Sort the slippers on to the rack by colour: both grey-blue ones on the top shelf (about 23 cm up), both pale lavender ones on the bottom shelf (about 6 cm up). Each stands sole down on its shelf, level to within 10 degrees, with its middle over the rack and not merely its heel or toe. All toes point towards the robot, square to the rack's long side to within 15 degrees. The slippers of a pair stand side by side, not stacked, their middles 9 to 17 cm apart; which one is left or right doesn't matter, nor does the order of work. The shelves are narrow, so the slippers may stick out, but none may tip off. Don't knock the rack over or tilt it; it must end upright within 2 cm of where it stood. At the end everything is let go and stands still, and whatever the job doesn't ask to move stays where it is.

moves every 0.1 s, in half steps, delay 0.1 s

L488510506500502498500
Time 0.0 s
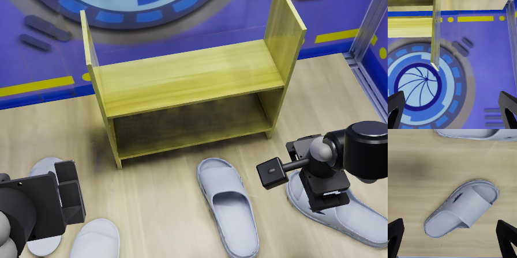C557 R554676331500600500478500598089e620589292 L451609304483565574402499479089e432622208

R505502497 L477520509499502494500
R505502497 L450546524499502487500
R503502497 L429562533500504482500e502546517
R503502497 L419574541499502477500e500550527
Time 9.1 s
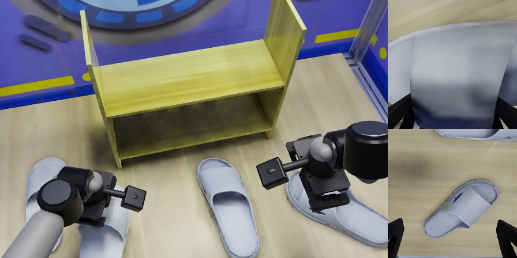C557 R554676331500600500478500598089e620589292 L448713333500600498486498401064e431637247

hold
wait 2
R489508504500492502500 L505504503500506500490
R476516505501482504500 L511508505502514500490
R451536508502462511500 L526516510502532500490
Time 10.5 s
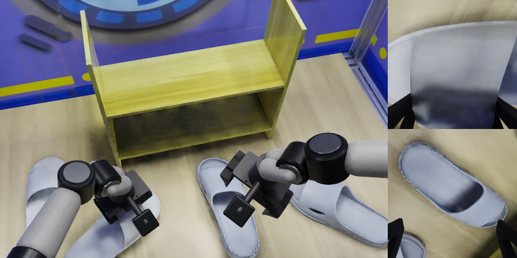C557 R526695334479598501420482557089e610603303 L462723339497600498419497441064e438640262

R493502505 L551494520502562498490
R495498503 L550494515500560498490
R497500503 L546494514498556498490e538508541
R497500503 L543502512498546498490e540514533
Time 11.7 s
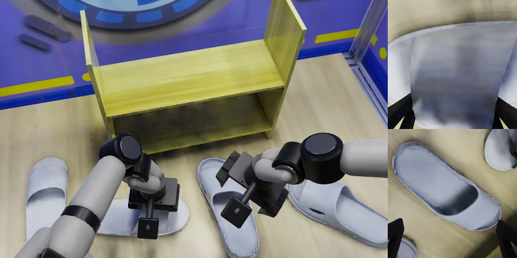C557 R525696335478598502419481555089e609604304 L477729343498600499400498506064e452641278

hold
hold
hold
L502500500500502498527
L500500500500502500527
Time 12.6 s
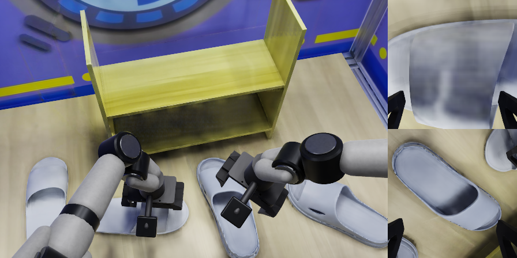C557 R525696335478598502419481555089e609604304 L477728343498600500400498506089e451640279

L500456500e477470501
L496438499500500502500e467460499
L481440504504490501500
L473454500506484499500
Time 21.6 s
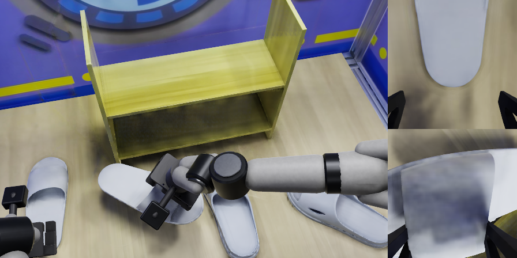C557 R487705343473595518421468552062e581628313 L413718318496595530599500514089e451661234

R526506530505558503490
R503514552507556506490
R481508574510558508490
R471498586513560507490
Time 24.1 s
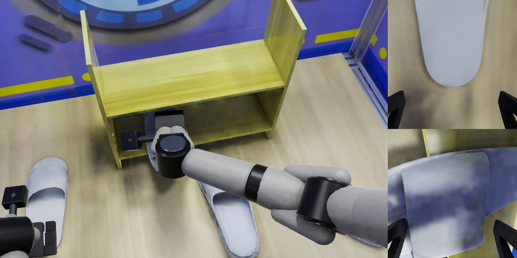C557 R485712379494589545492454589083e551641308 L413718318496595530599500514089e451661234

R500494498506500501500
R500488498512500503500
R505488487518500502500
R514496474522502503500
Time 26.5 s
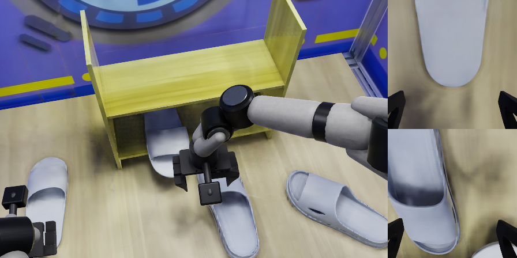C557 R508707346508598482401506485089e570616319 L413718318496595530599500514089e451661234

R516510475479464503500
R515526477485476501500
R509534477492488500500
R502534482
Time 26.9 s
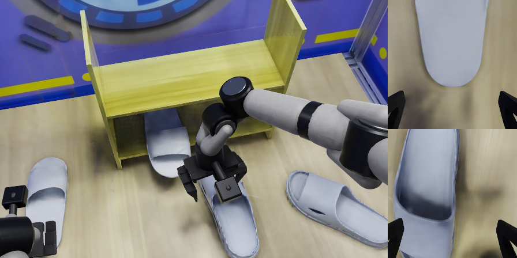C557 R512710343513595472407501462089e563619319 L413718318496595530599500514089e451661234

R500520490
R501506496
hold
hold
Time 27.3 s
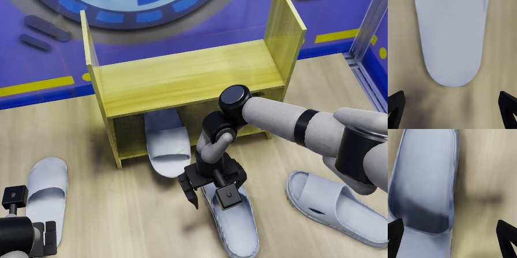C557 R512713341513595471408501462089e562621318 L413718318496595530599500514089e451661234

R503508497500500500460
R506518491498500500460
R511546480498500500468
R513566470498500502489
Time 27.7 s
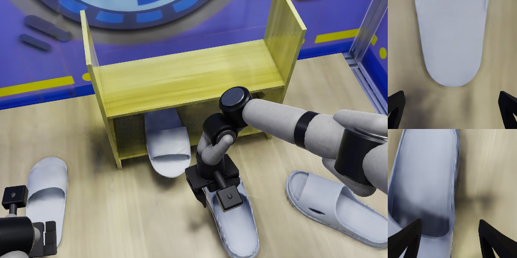C557 R513715341513595471408501461049e562623318 L413718318496595530599500514089e451661234

R511570468
R508562473
R502540482
R499524485
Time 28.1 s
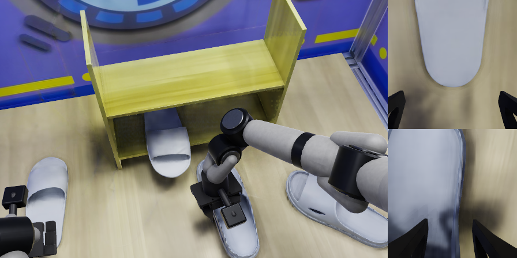C557 R515728336512595470408500462042e561630315 L413718318496595530599500514089e451661234

R499510494
R500504498
R500504498
hold
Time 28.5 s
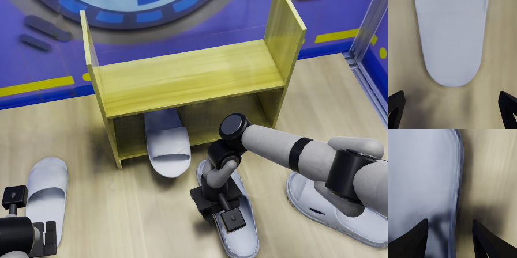C557 R515730335512595470408500462042e561632315 L413718318496595530599500514089e451661234

hold
hold
R498500508500502500460
R494500517500502500460
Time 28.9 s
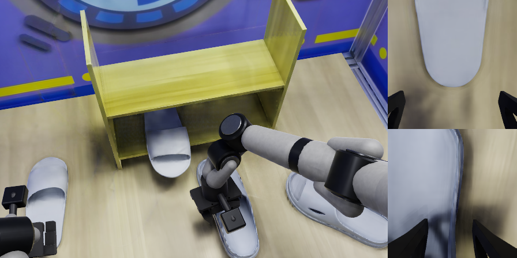C557 R515730335512595470408500462035e560632315 L413718318496595530599500514089e451661234

R492500510500500500473
R494500499500498500493
R499500496
hold
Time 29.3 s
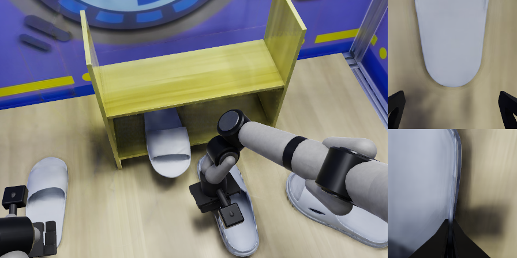C557 R515730338512595471407500462003e557631315 L413718318496595530599500514089e451661234

R497492497
R499486496
R503466495
R511450496
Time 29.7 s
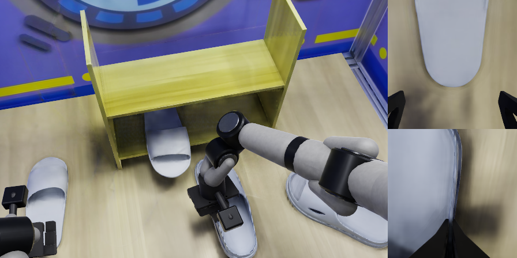C557 R513728334511594468408497462003e560630315 L413718318496595530599500514089e451661234

R516438491
R520434482505502497498
R521452480
R518468494505502495498
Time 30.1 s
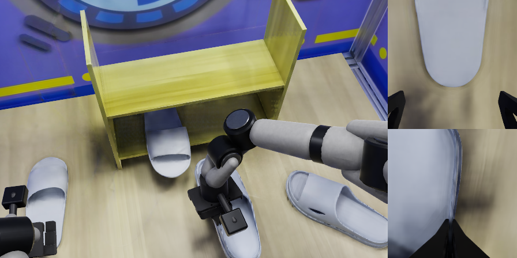C557 R514717328510594468408497461002e571624317 L413718318496595530599500514089e451661234

R512486501
R507492504
R505496507
R503496505
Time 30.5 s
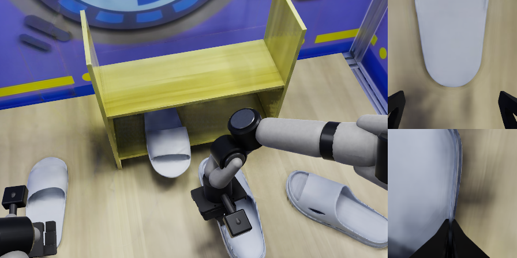C557 R516714328511595470408499462002e575621317 L413718318496595530599500514089e451661234

R503498505
R503498505
R503498505
hold
hold
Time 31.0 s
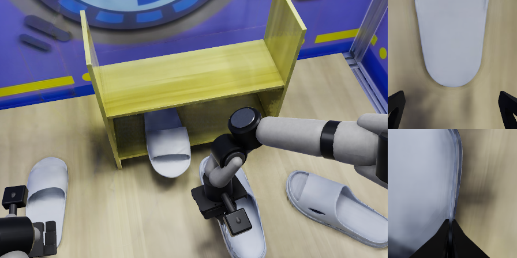C557 R516714328512595470407500462002e575621317 L413718318496595530599500514089e451661233

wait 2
R499494506500508500498 L500500500504506501500
R499486512502514498498 L502498498509512504500
R499468531509532498498 L501496494513518505500
R498452545511546496498 L502496490515520505500
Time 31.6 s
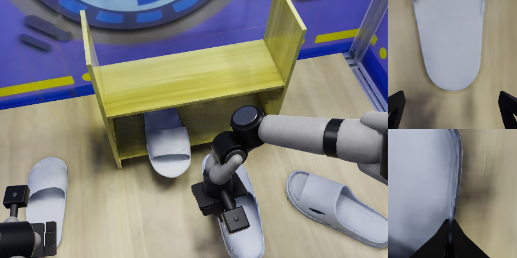C557 R515712330510595471404500470002e577619317 L413717319495593535600502508089e451662231

R500434557513554495498 L503484486502504500500
R499424561515558495498 L506476481489488493500
R495414560514560501498 L503484497487484493500
R494412562514560503498 L502500509491486496500
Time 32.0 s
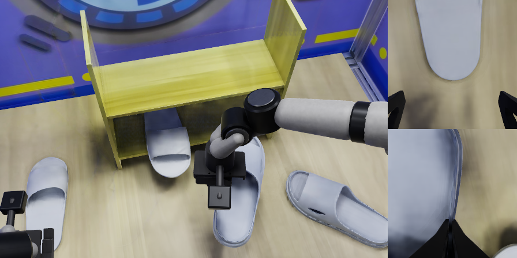C557 R513701339502597476400504505002e584611317 L413715316496593535600502508089e451661227

R491410568516560503498 L503522507493492496500
R484404572515560507498 L499530506
R475406574514560511498 L499520504
R474414578514562511498 L499504506
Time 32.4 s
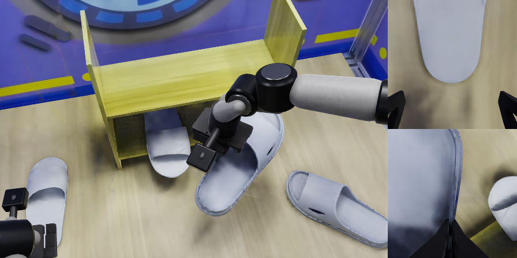C557 R511681352491599487415499552002e590600316 L414718317497595530599499514089e451661232

R472430580510560510498 L497498503
R468438581510558512498 L497498503
R461454582507560514498
R461464583505560515498
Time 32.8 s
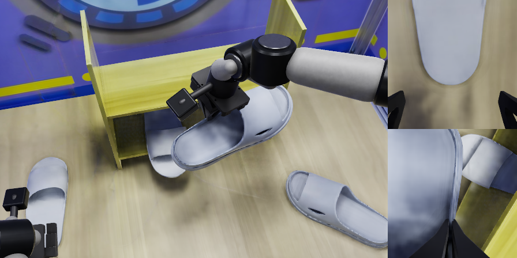C557 R507667368481598500446490584002e588597317 L413718318497595531599499514089e451662233

R460476585503560515498
R460488579501560515498
R459498575501558515498
R457500572500558516498
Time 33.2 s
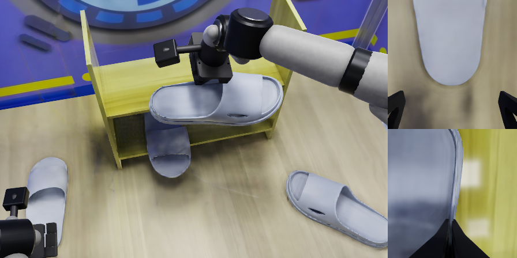C557 R502662384475596511484485598002e578600321 L413718318496595531599500514089e451662233

R462504569498560516498
R464508562498558516498
R468508550501556515498
R470506541501554515498
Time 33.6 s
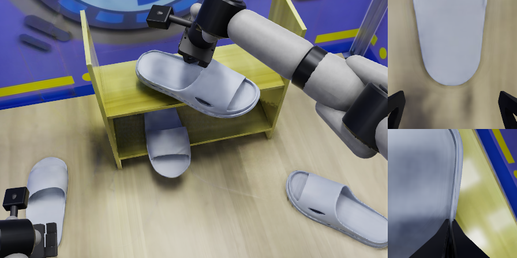C557 R496661401471593524534486593002e559606322 L413718318496595531599500514089e451662233

R475506527501548513498
R482506516500542510498
R486506509500538510498
R492504507502536509498
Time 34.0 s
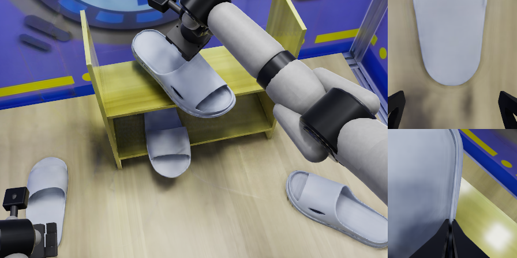C557 R493661407472590533562490578002e547608321 L413718318496595531599500514089e451662233

R494504501503532507498
R494504499503530507498
R497506497502530509498
R499506496502530509498
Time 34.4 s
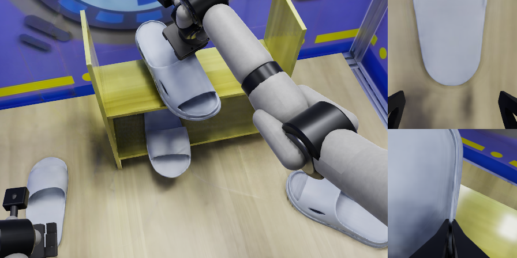C557 R493661409477588542582494557002e541614319 L413718318496595531599500514089e451662233

R501516494499530506498
R500522492497528505498
R495522495497518503498
R491520502498508502498
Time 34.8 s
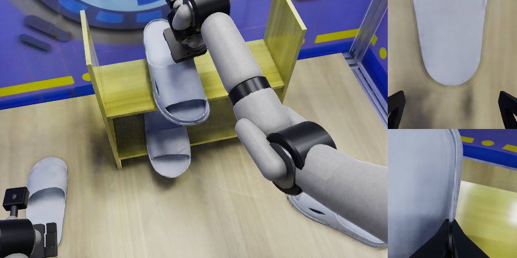C557 R494663408482587545591497541002e535619316 L413718318496595531599500514089e451662233

R499514506
R501502506
R496496507
R499498506e500490502
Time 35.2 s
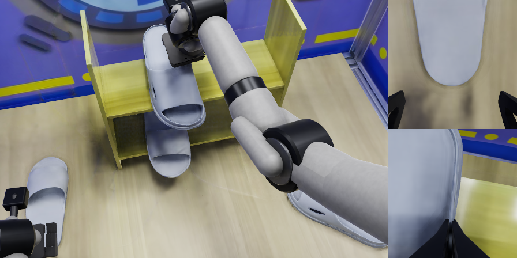C557 R493667408483588544592499538002e534617315 L413718318496595531599500514089e451662233

R501496504
R501498504
R503502503
hold
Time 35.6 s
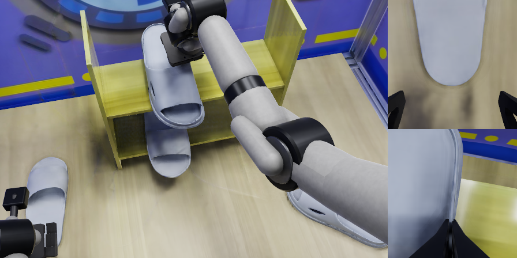C557 R493666408483588544592499538002e534616316 L413718318496595531599500514089e451662233

hold
hold
hold
hold
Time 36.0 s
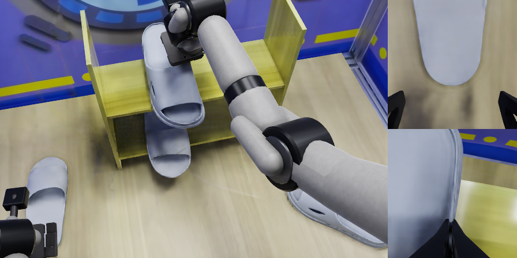C557 R493666408483588545593498538002e534616316 L413718318496595531599500514089e451662233

hold
R500500500498500500540 L500510502500498500500
R500498500498500500540 L499520506
R500500498498500502531 L499544514
R498500498500500502510 L498560520500498500500
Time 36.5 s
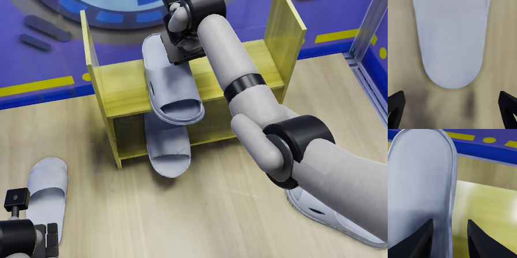C557 R493666409483588545593498538036e534615316 L413721319496595531599500514089e452662234

L500560518
R499508494 L500552520
R498500498500498500500 L498534518
R500494500504498501500 L497520512
